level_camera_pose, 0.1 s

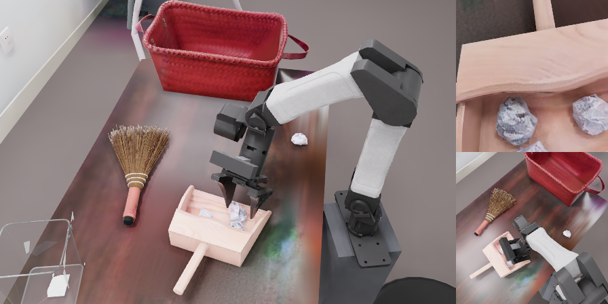R 31 806 578, -32 74 -59, -85 5 52, 58. Camera 837, 0 73 68, 100 0 0
R508701395468574441415505552058

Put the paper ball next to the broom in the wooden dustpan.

R510692399465575444417502555058
